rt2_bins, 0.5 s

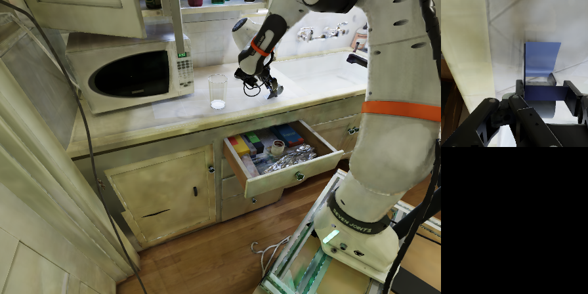R 505 -379 45, -23 -50 -84, 93 -36 -3, 44. Camera 53 457 518, 50 -53 -68, -73 -68 0

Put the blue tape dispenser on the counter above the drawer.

0 128 128 128 128 128 130 242
